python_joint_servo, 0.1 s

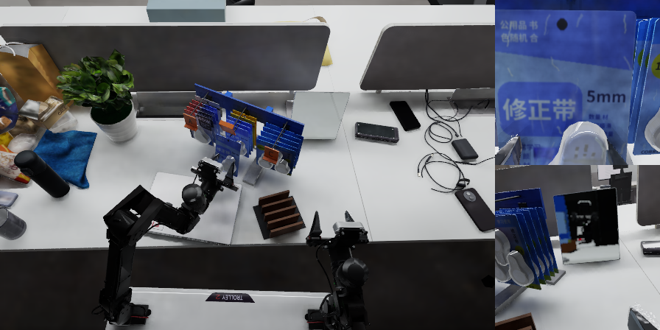R joints 5 2 2 3 0 6, 247 -287 188, 100 7 1, 7 -99 -12, 88. L joints -34 119 48 79 -9 3, 452 32 142, 91 -41 8, -41 -91 0, 56. Camera -103 -48 987, 54 0 -84, 3 -100 1
right.servo_j([0.082, 0.030, 0.031, 0.053, -0.003, 0.112])
right.gripper.move(0.088)
left.servo_j([-0.596, 2.082, 0.839, 1.374, -0.163, 0.059])
left.gripper.move(0.056)

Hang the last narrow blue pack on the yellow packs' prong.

left.servo_j([-0.592, 2.089, 0.851, 1.368, -0.157, 0.059])
left.gripper.move(0.015)
